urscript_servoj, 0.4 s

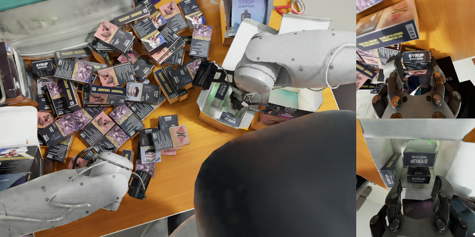R joints 16 -54 -32 -104 6 14 62, 365 -144 108, 0 1 -100, 79 -61 -1, 68. L joints 1 -37 34 -125 58 -36 -70, 271 270 59, 19 27 -95, -82 57 0, 56. Camera 165 76 1022, 20 -5 -98, -26 -97 0
servoj([0.2811, -0.9476, -0.5565, -1.8161, 0.0987, 0.2490, 1.0771]) # right
rq_move(110) # right
servoj([0.0214, -0.6529, 0.5967, -2.1825, 1.0089, -0.6237, -1.2268]) # left
rq_move(136) # left

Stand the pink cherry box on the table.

servoj([0.3552, -0.8953, -0.5359, -1.8878, -0.0989, -0.1525, 1.0590]) # right
rq_move(103) # right
servoj([-0.1188, -0.5220, 0.4608, -2.2891, 0.6717, -0.5499, -1.1190]) # left
rq_move(149) # left
